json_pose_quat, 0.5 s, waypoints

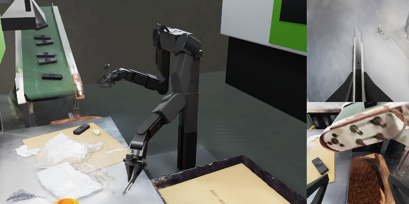R 560 -221 225, 93 2 -36, 1 -100 -2, 99. L 583 646 13, 39 55 -74, 80 -60 -2, 17. Base. Camera 901 1881 860, -31 -89 -34, -95 33 0
{"right": {"position": [0.560, -0.221, 0.225], "rotation": [0.013, -0.824, 0.002, -0.566], "gripper": 0.099}, "left": {"position": [0.583, 0.646, 0.013], "rotation": [0.171, -0.837, -0.412, -0.318], "gripper": 0.017}, "base": [0.000, 0.000, 0.000]}

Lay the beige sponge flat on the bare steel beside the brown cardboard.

{"right": {"rotation": [0.013, -0.825, 0.001, -0.565]}, "left": {"position": [0.584, 0.646, 0.014], "rotation": [0.170, -0.836, -0.412, -0.319], "gripper": 0.042}}
